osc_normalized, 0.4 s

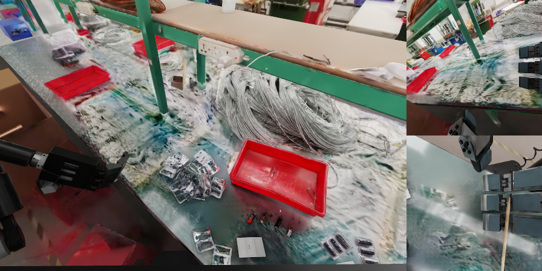R -39 -291 30, -32 -23 -92, -76 -52 39, 9, tips -112 -72 125, -88 -85 117, -64 -102 117, -43 -121 111. L 464 420 198, 89 31 -35, 31 -95 -5, 114, tips -111 41 144, -161 174 130, -136 197 129, -109 215 122. Base. Camera 41 -2 768, 69 1 -72, 0 -100 -1

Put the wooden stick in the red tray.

[0.284, -0.100, -0.010, -0.008, 0.002, 0.023, 0.85, 0.000, 0.000, 0.000, 0.000, 0.000, 0.000, 0.000, 0.000, 0.000, 0.000, 0.000, 0.000, 0.000, 0.000, 0.000, 0.000, 0.000, 0.000, -1.00, 0.000, 0.000, 0.000, 0.000, 0.000, 0.000, 0.000, 0.000, 0.000, 0.000, 0.000, 0.000, 0.000, 0.000, -0.002]
